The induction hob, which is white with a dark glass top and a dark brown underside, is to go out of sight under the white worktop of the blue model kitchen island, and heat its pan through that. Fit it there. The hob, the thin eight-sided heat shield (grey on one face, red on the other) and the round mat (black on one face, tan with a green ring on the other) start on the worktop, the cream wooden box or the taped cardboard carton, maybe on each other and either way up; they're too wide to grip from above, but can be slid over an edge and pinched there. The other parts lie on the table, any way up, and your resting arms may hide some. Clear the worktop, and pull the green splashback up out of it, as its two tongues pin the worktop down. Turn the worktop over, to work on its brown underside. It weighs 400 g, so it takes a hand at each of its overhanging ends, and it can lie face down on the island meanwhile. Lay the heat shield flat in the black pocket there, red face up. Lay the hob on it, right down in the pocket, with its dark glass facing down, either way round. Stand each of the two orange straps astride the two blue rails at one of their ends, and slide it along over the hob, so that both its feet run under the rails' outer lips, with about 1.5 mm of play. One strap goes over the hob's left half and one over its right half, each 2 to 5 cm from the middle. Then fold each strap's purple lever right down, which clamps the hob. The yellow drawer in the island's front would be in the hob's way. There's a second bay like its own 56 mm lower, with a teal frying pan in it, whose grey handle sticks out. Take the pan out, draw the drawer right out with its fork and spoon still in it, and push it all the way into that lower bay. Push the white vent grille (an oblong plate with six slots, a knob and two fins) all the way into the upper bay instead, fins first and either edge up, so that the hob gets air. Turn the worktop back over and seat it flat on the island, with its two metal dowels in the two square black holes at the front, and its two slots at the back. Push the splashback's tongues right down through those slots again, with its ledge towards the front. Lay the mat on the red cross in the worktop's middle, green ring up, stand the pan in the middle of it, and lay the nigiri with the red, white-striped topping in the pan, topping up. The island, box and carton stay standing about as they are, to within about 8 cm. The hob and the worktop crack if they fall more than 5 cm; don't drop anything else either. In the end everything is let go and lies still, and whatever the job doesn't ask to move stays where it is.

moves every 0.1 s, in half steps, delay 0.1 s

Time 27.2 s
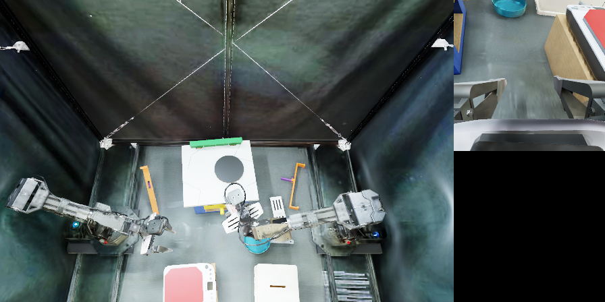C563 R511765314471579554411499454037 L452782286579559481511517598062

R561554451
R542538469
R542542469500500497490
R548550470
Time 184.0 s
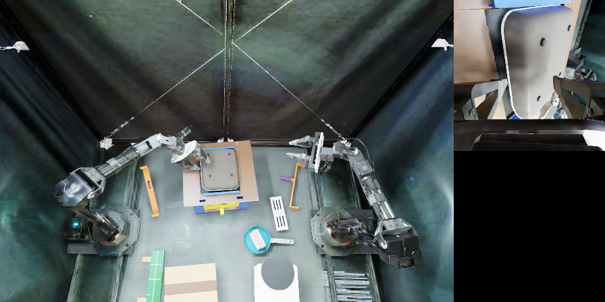C563 R563732368414544527531503595040 L482756356575565488434575493060

L444456490
L455466491
L474488494
L486498496
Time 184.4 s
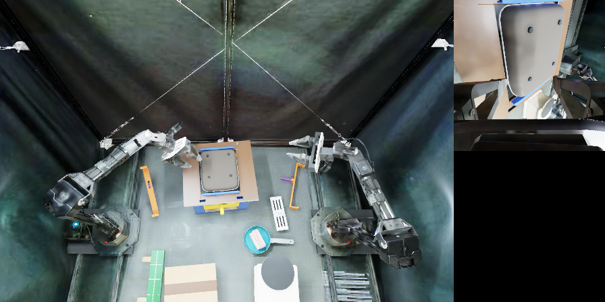C563 R563732368414544527531503595040 L475748355575565487434575493060

L493504501
L494506500
L496506501
L496506501
L496506501
L496506501
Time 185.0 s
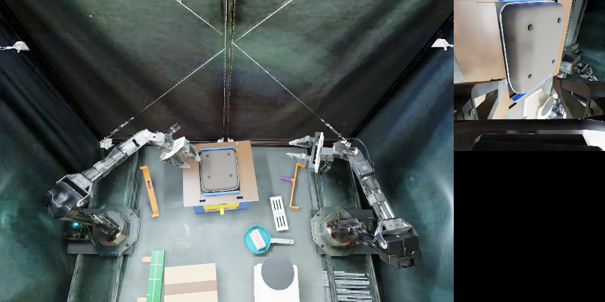C563 R563732368414544527531503595040 L474748354574565487433574494060

L496506501
L497506503
L497506503
L496504501
L497504500
L497506500
L497506500
L497506500
L497506500
L497506500
L497506500
L497504500
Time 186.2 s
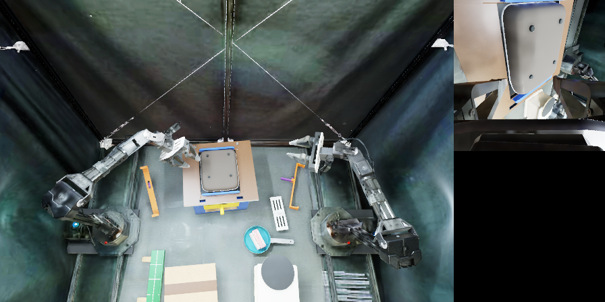C563 R563732368414544527531503595040 L474748355574566487433574493060

hold
L499504498
L499504498
L512504477506498513500
L525508452513496528500
L541506428520498533500
L549502421526500533500
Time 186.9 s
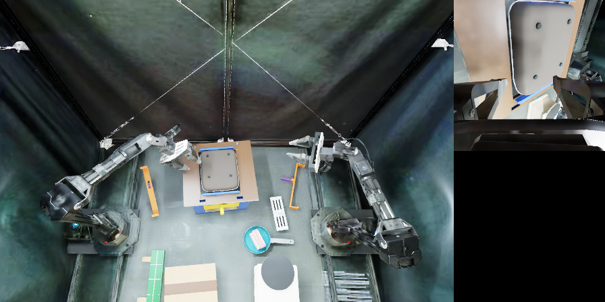C563 R563732368414544527531503595040 L475749351567574493425566492060

L545504427529498533494
L542504430529498533494
L529502454521500521500
L530510456520500523495
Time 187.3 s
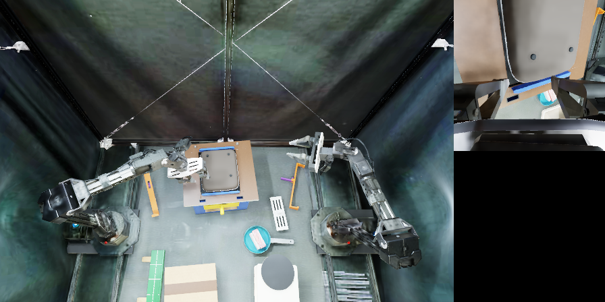C563 R563732368414544527531503595040 L483751337550586505414551497055

L532514454523494527495
L528512455518500521500
L532514449521502521495
L536522453525494526500
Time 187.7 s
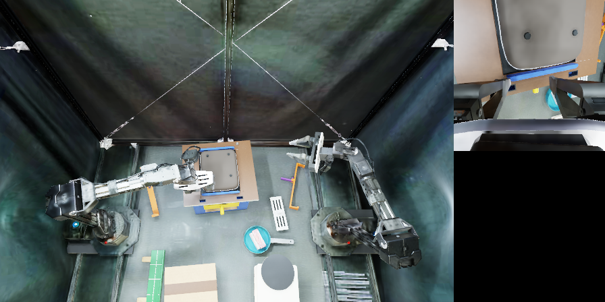C563 R563732368414544527531503595040 L488753330538591515408539499049

L530518458520496520500
L532520451523498520500
L535524454527492522500
L529522460521496519500
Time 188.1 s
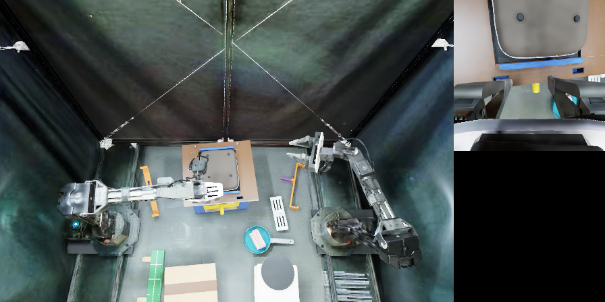C563 R563732368414544527531503595040 L493757323525593528404527497046

L531522453523498520495
L533528456528492523495
L525522465523494517500
L524522461523496517500
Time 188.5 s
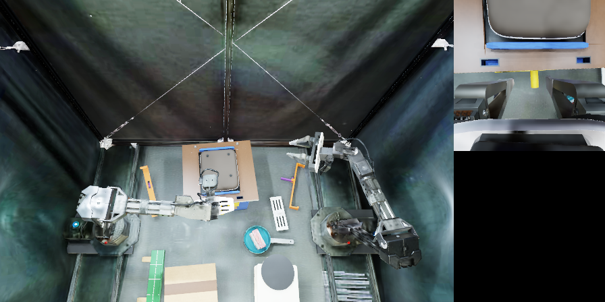C563 R563732368414544527531503595040 L498763315511591541401514496041

L524524469524494516500
L519522473521494516500
L516522479519496513500
L512520490516496510500
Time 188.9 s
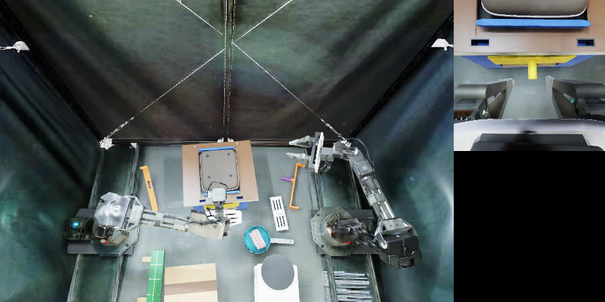C563 R563732368414544527531503595040 L502769309500586552400504493041

L510522497515496508500
L509510498512498505500
L504506499508500501500
L501506504
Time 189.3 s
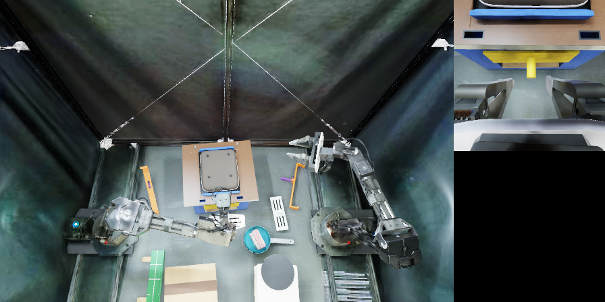C563 R563732368414544527531503595040 L503773309495583556400501491041

L501508507
L498510510
L496512511
L495510512
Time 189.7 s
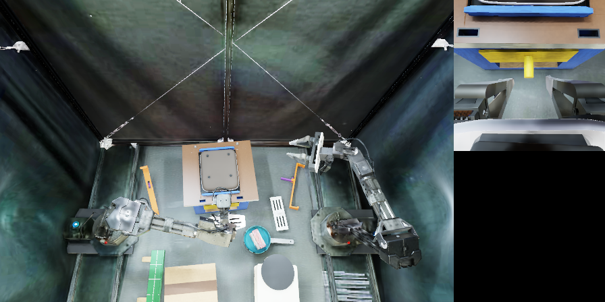C563 R563732368414544527531503595040 L504774309497583556400502492041

L493506511
L495502510
L497500508
L497500508
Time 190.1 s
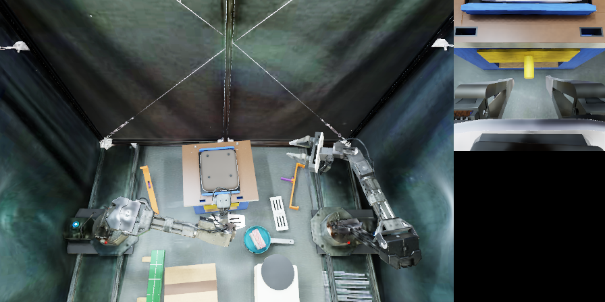C563 R563732368414544527531503595040 L504775310497583556400502492041

L497500508
L497500508
L497500508
L495500507
L495500504
hold
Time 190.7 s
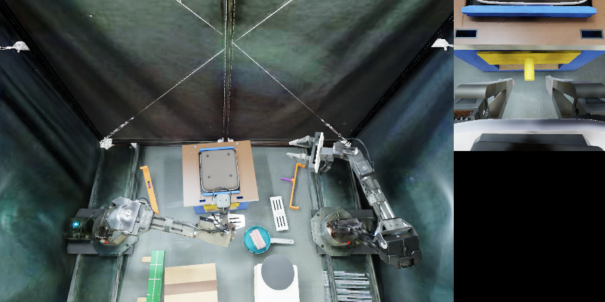C563 R563732368414544527531503595040 L503776311497582557400502492041

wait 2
L498510510
L499520517
L499518514
L499518514
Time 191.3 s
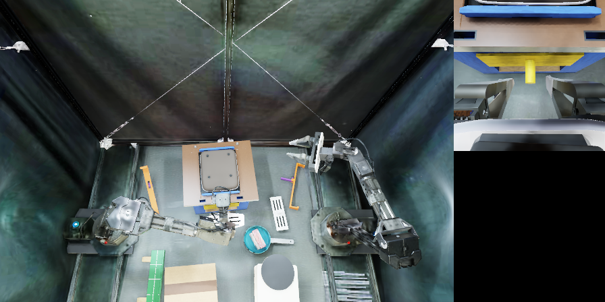C563 R563732368414544527531503595040 L503777312496582558400502492041

L499520511
L500520513
L499518511
L501516510
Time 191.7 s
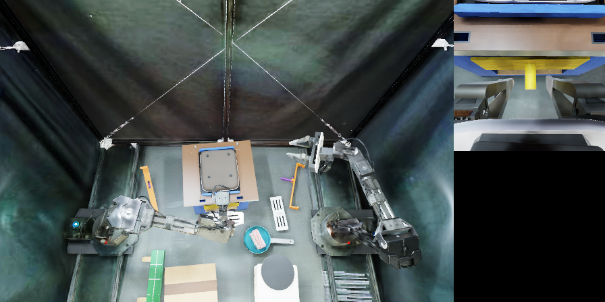C563 R563732368414544527531503595040 L503780315496582558400502491041

L499516508
L499516508
L500514506
L500508503
